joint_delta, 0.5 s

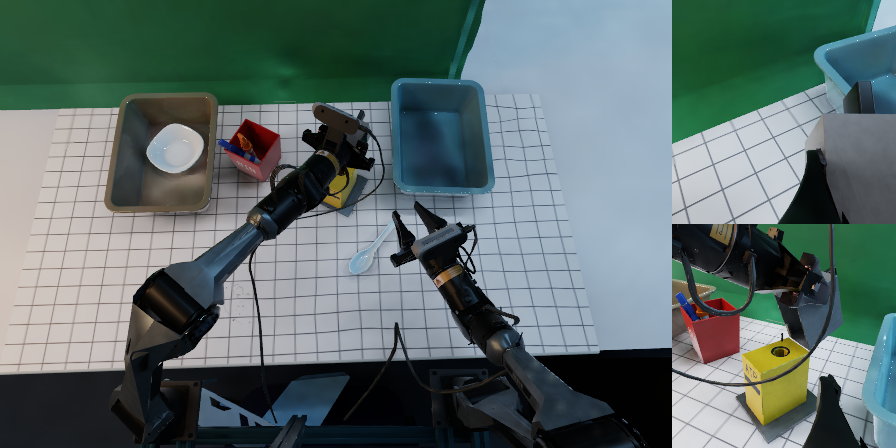R joints 8 75 -17 -18 -47 12, 329 -181 190, 90 41 -13, 42 -91 0, 39. L joints -40 123 -106 34 19 -38, 504 -84 187, 77 -42 -49, -48 -88 0, 48. Camera 73 -32 878, 33 -2 -94, -3 -100 1

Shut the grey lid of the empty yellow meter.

R500500500500500500501 L487427628448535530499
